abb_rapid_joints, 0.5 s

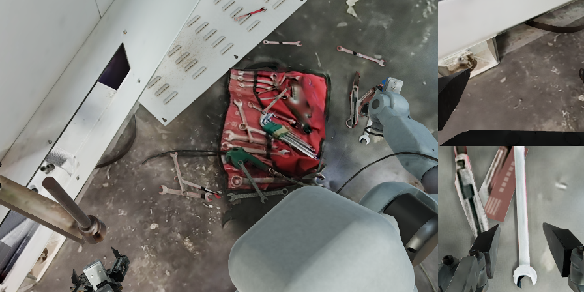R joints -79 51 43 65 83 -30 34, 260 -695 62, 19 -36 -91, -88 -47 0, 45. L joints 92 -75 -28 -116 -11 31 0, 419 210 242, 80 -12 -59, -15 -99 -1, 101. Camera 28 140 1587, 28 -25 -93, -66 -75 0
T_ROB_R: MoveAbsJ [-79.1,50.6,43.4,65.4,83.4,-29.7,34.4], vmax, fine, tool0;
T_ROB_R: g_MoveTo 44.7;
T_ROB_L: MoveAbsJ [91.8,-75.0,-27.8,-115.6,-11.0,30.6,0.5], vmax, fine, tool0;
T_ROB_L: g_MoveTo 101.4;

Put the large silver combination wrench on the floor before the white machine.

T_ROB_R: MoveAbsJ [-73.5,50.3,35.2,54.7,82.6,-25.0,28.2], vmax, fine, tool0;
T_ROB_R: g_MoveTo 44.1;
